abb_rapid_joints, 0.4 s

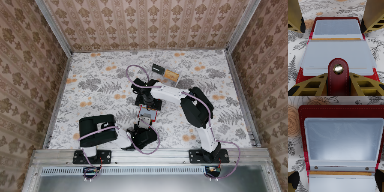R joints 49 119 90 -54 5 63, 282 3 39, 14 3 -99, -23 -97 -6, 94. L joints -78 106 30 29 -55 -39, 201 18 17, 88 -20 -42, -24 -97 -3, 21. Camera -166 -1 954, 49 3 -87, 0 -100 -3
T_ROB_R: MoveAbsJ [49.2,119.0,89.5,-53.7,4.7,62.6], vmax, fine, tool0;
T_ROB_R: g_MoveTo 93.5;
T_ROB_L: MoveAbsJ [-77.7,106.1,29.7,29.1,-55.3,-39.5], vmax, fine, tool0;
T_ROB_L: g_MoveTo 20.6;

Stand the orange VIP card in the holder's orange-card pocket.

T_ROB_R: MoveAbsJ [49.3,120.0,90.2,-54.3,4.6,62.5], vmax, fine, tool0;
T_ROB_R: g_MoveTo 93.8;
T_ROB_L: MoveAbsJ [-77.9,106.0,29.7,29.5,-55.1,-40.5], vmax, fine, tool0;
T_ROB_L: g_MoveTo 0.0;
